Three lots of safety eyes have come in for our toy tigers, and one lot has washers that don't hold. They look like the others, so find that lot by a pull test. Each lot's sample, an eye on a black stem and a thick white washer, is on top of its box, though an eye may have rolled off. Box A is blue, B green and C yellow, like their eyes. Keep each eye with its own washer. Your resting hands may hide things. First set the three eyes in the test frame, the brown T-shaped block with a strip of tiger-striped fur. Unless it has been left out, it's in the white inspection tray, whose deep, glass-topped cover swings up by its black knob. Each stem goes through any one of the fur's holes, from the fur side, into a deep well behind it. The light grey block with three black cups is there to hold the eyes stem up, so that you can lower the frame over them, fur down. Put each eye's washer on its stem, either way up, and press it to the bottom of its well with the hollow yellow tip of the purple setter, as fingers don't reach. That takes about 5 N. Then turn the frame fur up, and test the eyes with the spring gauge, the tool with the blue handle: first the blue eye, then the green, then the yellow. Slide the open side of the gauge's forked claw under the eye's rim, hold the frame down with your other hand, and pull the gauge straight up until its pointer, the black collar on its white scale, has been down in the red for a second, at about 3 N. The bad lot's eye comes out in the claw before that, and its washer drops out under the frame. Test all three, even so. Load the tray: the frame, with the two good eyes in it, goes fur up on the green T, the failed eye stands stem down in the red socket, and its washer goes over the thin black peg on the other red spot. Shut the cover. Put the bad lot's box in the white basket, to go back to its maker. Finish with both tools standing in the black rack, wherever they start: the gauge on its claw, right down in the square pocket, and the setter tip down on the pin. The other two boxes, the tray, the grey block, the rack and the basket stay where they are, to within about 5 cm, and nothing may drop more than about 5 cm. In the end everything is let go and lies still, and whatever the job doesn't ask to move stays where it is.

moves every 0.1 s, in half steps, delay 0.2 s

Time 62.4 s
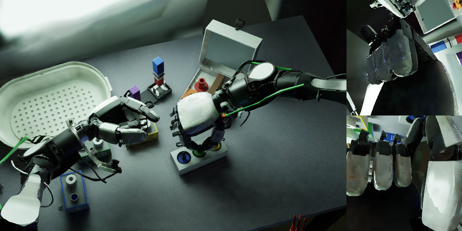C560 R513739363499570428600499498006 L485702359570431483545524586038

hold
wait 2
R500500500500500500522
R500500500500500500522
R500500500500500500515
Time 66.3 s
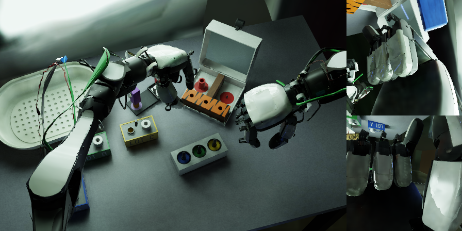C560 R548720357499570428600499498018 L506724394569563464542504590046

L531530532521506531506
L526526528518506527506
L522522523515504522505
L514514514509502512505
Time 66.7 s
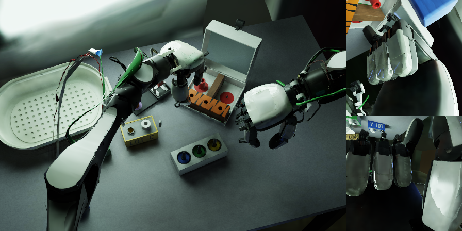C560 R548720357499570428600499498018 L511730400553580472546501589048

L508514507504500506505
L502516505502500505505
L498518506504500506505
L500516506505500504505
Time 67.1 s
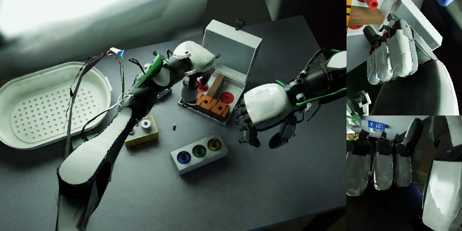C560 R548720357499570428600499498018 L513733402547584474547501588048

L505514504501500503500
L507514505501498503500
L504512506
L501506503
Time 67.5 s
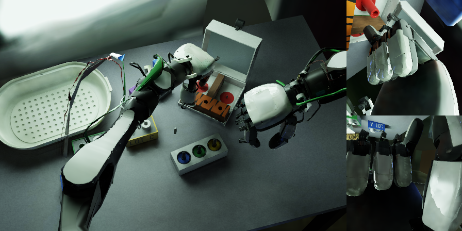C560 R548720357499570428600499498018 L513736403544586476547500588049

hold
hold
hold
hold
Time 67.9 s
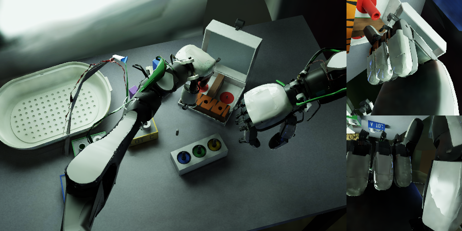C560 R548720357499570428600499498018 L513737403544587477547500588049

L500504500
L503510499
L503520497
L503526497
L503526497
L503516499
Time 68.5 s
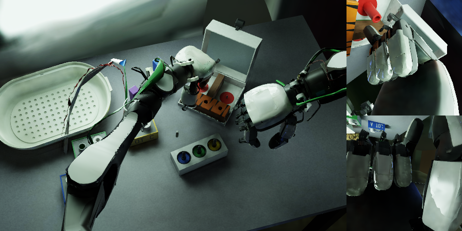C560 R548720357499570428600499498018 L513739403543587478547500588049

L503512499
L503512499
L503516499
L503518497
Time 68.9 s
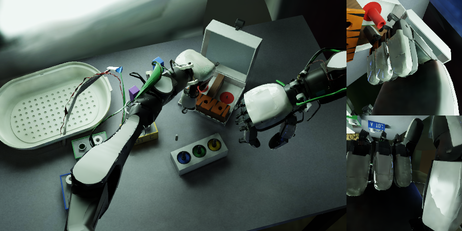C560 R548720357499570428600499498018 L513742403544587478546499589049

L505516498
L505510498
L504504499
hold
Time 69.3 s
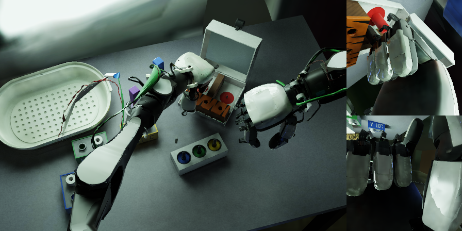C560 R548720357499570428600499498018 L513745403544587478546500589049

hold
hold
L501500498500502500468
L501500498500502500468
